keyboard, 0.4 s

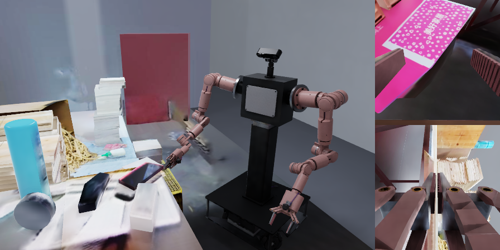R -137 828 1525, -43 1 -90, 0 -100 0, 2. L 430 921 1087, -52 67 -53, -70 1 71, 81. Base. Camera 851, 0 34 94, 100 0 0

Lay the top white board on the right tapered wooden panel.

R> r1 z29
